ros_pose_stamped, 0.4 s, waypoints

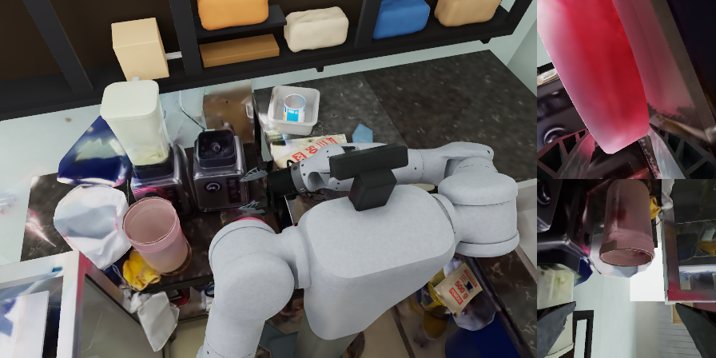R 305 155 372, 21 87 -45, -97 24 0, 83. L 299 220 40, 95 -12 -28, -21 41 -89, 42. Camera -216 222 1168, 56 -15 -81, -25 -97 0
right_pose: {position: {x: 0.3049, y: 0.1549, z: 0.3723}, orientation: {x: -0.525, y: 0.672, z: 0.323, w: 0.410}}
right_gripper: {position: 0.0826}
left_pose: {position: {x: 0.2988, y: 0.2196, z: 0.0396}, orientation: {x: -0.402, y: 0.691, z: -0.366, w: 0.476}}
left_gripper: {position: 0.0418}

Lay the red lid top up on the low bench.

left_pose: {position: {x: 0.2994, y: 0.2179, z: 0.0339}, orientation: {x: -0.401, y: 0.691, z: -0.366, w: 0.476}}
left_gripper: {position: 0.0568}
